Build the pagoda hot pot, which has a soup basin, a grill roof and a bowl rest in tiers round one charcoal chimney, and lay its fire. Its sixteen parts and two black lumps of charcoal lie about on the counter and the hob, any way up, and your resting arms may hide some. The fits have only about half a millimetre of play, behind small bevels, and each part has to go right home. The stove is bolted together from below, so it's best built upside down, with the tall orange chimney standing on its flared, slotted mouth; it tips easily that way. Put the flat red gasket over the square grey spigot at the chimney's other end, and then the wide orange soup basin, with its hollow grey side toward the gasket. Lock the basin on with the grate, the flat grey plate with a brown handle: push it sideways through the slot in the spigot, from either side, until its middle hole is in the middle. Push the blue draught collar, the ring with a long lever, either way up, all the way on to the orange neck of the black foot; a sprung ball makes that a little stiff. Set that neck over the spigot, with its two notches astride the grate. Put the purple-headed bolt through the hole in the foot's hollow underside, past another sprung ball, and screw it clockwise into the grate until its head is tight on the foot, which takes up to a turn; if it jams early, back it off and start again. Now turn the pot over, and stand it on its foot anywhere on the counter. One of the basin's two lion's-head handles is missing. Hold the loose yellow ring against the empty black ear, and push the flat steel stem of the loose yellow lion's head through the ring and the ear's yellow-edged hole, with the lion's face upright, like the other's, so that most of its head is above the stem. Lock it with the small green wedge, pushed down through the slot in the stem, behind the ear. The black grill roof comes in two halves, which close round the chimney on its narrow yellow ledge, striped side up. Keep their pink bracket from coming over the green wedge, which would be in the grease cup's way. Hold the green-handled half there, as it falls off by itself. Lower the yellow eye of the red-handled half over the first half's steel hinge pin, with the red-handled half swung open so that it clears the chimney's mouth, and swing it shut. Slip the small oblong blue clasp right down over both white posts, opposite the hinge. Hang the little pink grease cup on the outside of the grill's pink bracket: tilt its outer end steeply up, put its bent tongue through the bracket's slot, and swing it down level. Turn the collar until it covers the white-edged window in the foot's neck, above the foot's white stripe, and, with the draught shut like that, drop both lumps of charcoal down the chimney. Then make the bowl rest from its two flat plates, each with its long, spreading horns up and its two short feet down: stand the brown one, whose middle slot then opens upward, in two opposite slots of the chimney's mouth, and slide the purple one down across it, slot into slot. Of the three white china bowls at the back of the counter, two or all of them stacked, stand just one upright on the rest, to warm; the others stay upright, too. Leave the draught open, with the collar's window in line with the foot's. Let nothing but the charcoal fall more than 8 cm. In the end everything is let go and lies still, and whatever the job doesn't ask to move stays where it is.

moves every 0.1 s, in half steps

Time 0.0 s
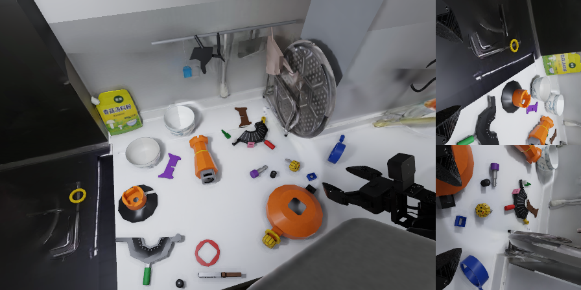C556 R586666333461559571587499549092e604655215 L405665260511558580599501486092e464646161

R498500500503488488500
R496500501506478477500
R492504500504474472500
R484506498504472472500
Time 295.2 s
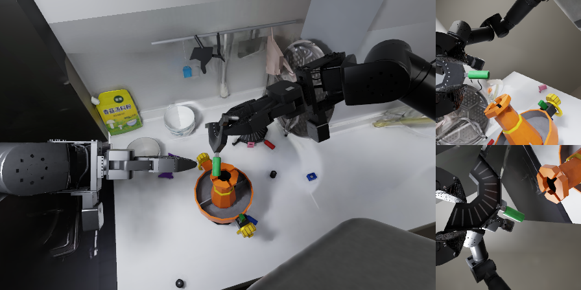C556 R502600326409521464520448417043e624585297 L489616315597523512475580555031e405568235

R502496500475514484490 L498498500472484504505
R501490502474518481490 L496494499468482505500
R503490505474518481490 L496492499469482503500
R505488505473518483490 L495492497469480503500
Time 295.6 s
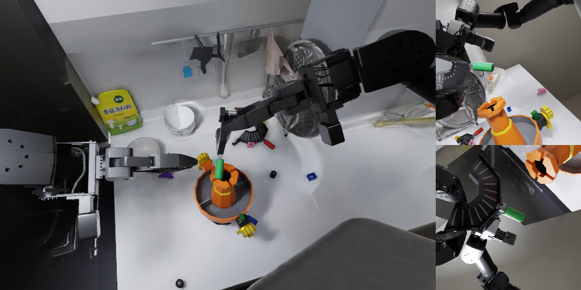C556 R503598326408527471502430428043e624582297 L489615314594528518467589530035e405566233

R507490506473518483490 L495492497470480503500
R509492506473518483490 L495488495471480501500
R511492507471520483490 L494488492469480501500
R513498507471522485490 L492488490469480501500
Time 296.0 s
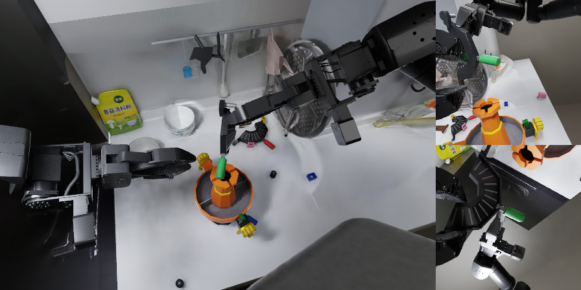C556 R504596326408532478484418446042e625579297 L488612313591534525464593504035e404563228

R514502510473522485490 L494486490471478501500
R515508508473522485490 L495486488471478501500
R515506506473522485490 L495484488471478499500
R515512506472522487490 L495484488471478499500
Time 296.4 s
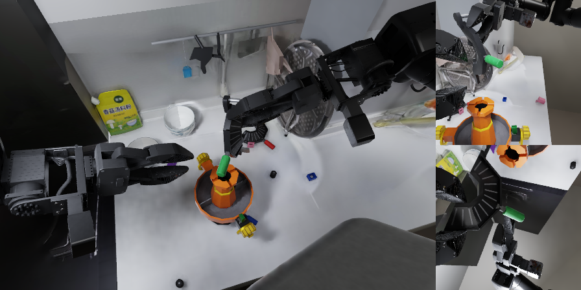C556 R507596328409538486468411468042e629577294 L487609311586540532466591477035e403560221

R513514505472524487490 L495484488472476497500
R514522503470524487490 L495486488474476498500
R513522499472522489490 L497486487474476498500
R512526501474522490490 L498486489474476496500
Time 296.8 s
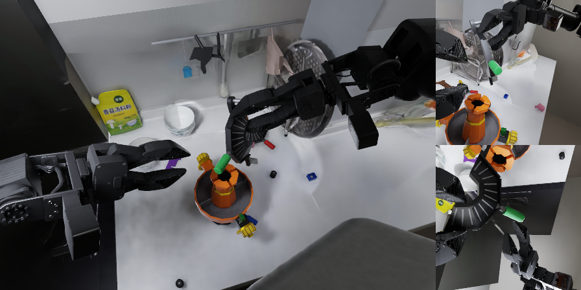C556 R510600329410543493457410493042e634576289 L486606310581545538475585453035e402559211

R511524498475522492490 L500488490476478496500e484538455
R507518497483514494490 L499494494484486498500e483550467
R503518497485512494490 L507486496489488495500
R502518500483516494490 L505492497487484495500
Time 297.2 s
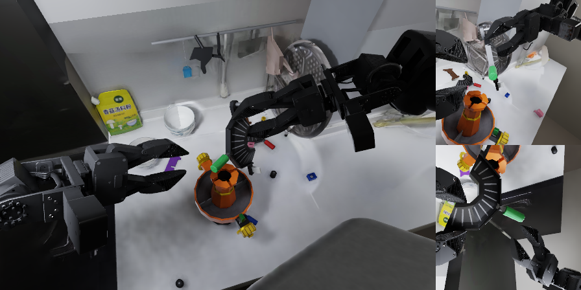C556 R511603330412547498453412512042e637577286 L486604309577548542484578440035e400565205

R505518497483516494490 L503494495486484497500e492534480
R503512497490510498490 L501498496490490498500e492536490
R501512496490508498490 L507492497493492496500
R500512500488512497490 L504498499488490497500
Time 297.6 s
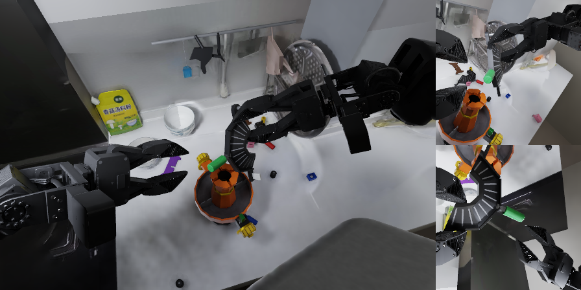C556 R511605330413549502453415524042e639577284 L486604309574550545492573432035e399570202

R500514498488512497490 L504498499488490497500e497520497
R501512496488510497490 L502498500490488498500e494526499
R500510498490508498490 L505498497493492496500
R498508500492508498490 L505500497492494498500
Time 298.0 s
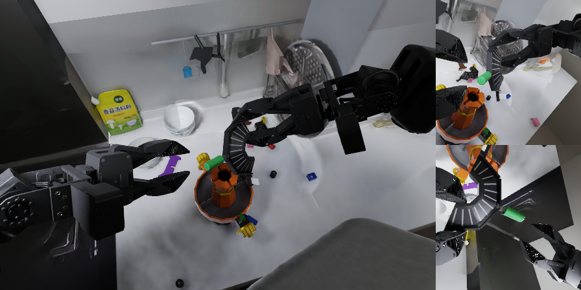C556 R511607330414550505454418533042e640577283 L487604309572552547498568427035e398572202

R498510500490510498490 L502502500490490498500
R499510498488510497490 L503500503492490498500e499508504
R499510498490510498490 L505500503492490498500e499508506
R497510497490510498490 L506502501490490498500
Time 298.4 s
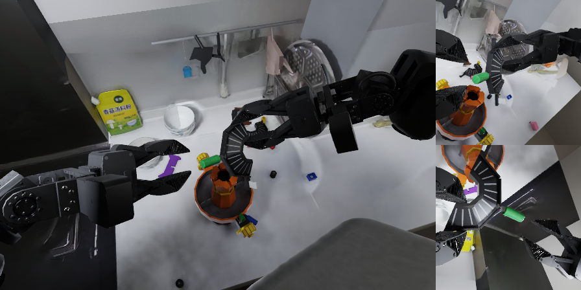C556 R510609330415552507455422543042e641577283 L487604309569554549506563423035e398573203

R497506497492506500490 L504502499494494499500
R497504497494506501490
R494506499490510498490
R493504496488512497490
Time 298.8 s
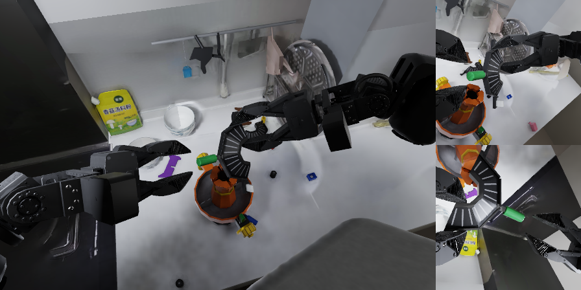C556 R510610330416554509458425552042e641577282 L488605309568554549507562422035e398572203

R493502496490512500490
R491500496492510500490
R495500497496504499490
R497498497 Le498510501
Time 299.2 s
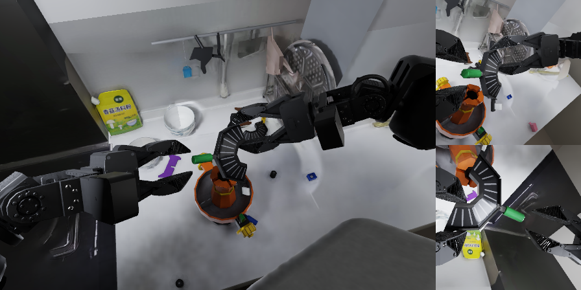C556 R509610329417555511461428557042e640576283 L488604309568554549507562422035e398572203

Le498510501
hold
hold
hold
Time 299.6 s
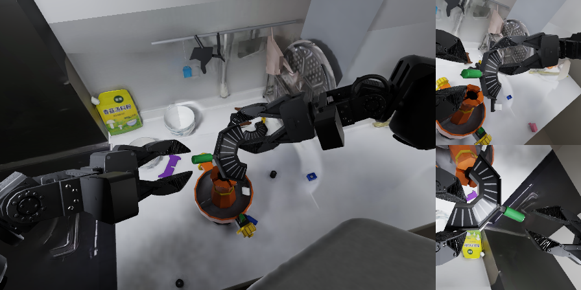C556 R509610329417555511461428557042e640576283 L488604309568554549507562422035e398573203

hold
L507504506
L512508509
L512510509
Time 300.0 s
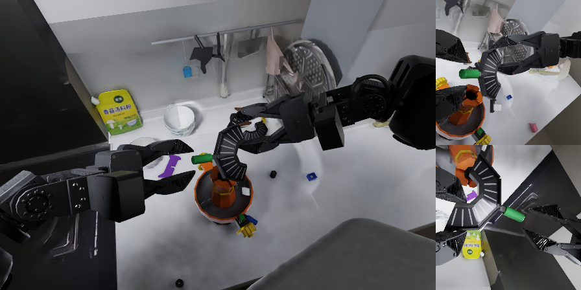C556 R509610329417555511461428557042e640576283 L489606310568554549507562422035e398571205

L510510509
L510508509
L508508508
L508506508
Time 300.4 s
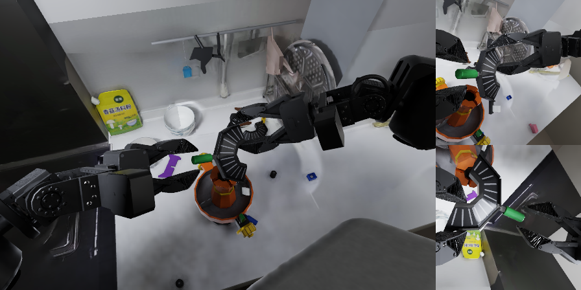C556 R509610329417555511461428557042e640576283 L491607311568554549507562422035e399569207

L507506506
L507506506
L507504506
L507504506
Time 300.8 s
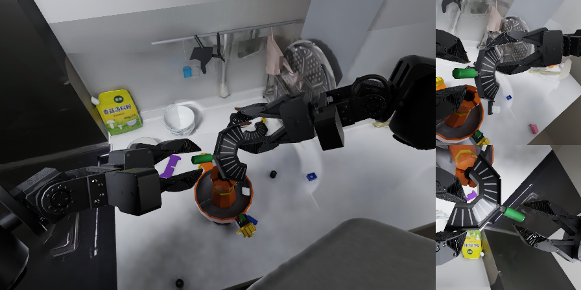C556 R509610329417555511461428557042e640576283 L493608312568554549507562422035e399567209

L505504505
L505504505
L504502507
L503502505
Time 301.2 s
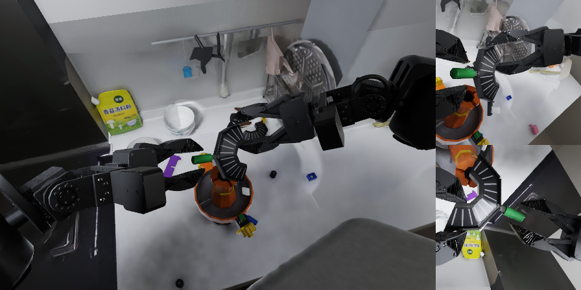C556 R509610329417555511461428557042e640576283 L493609313568554549507562421035e400566210

L505502505
L505502505
L505502505
L507502506
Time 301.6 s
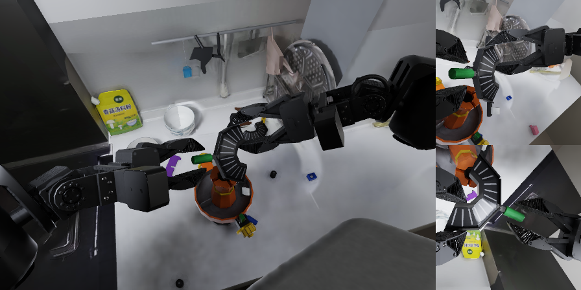C556 R509610329417555511461428557042e640576283 L494610314568554549507562422035e400565211

L507504506
L505502505
L501500502500498500465
L501498502500498500465
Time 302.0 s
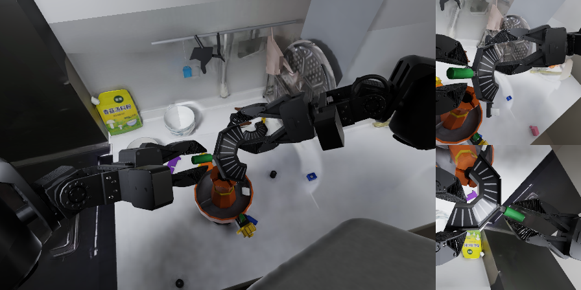C556 R509610329417555511460428557042e640576283 L495611314568555549508561421021e400564213

L502498500500500500475
L502498500500500500485
L502498500500500500485
L502498500500500500485
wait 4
R500500500500500500515
R500500500500500500515
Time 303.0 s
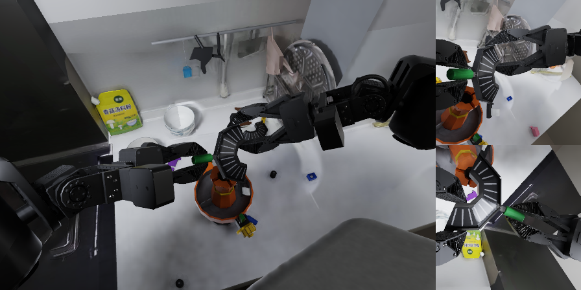C556 R508610329417554511461428557047e640576283 L495610315568555549508561421017e400564213

R500500500500500500513
R500502500500500500506
hold
hold
